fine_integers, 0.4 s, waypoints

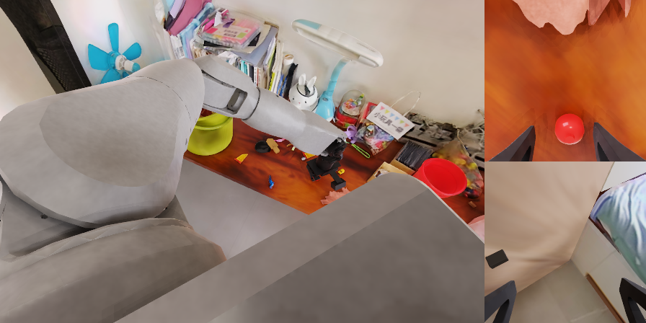R 601 -285 -113, 80 -6 -60, 2 -99 13, 89. L 529 331 21, 1 -4 -100, -100 8 -1, 49. Base. Head 63 59. Camera 77 82 857, 23 46 -86, 89 -46 -1
60140,-28457,-11330,27164,1190,13588,8931,52888,33059,2110,21186,-22876,522,4945,0,0,0,10923,10299

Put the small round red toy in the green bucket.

60105,-28555,-11337,27157,1200,13581,8931,52818,33161,1623,21253,-22860,524,3764,-2,1,1,10923,10305
